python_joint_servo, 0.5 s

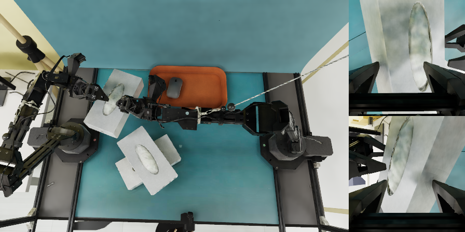R joints -2 32 -28 -30 33 109, 93 209 234, 33 78 -53, 8 -58 -81, 65. L joints 80 -46 49 -40 80 14, 126 305 230, 3 -65 -76, -34 -72 61, 65. Camera -214 18 1021, 33 1 -95, 3 -100 0
right.servo_j([-0.040, 0.567, -0.494, -0.528, 0.582, 1.908])
right.gripper.move(0.065)
left.servo_j([1.394, -0.808, 0.847, -0.704, 1.397, 0.237])
left.gripper.move(0.065)

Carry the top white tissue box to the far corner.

right.servo_j([-0.200, 0.751, -0.749, -0.007, 0.521, 1.302])
left.servo_j([1.607, -0.694, 0.828, -0.751, 1.394, 0.365])
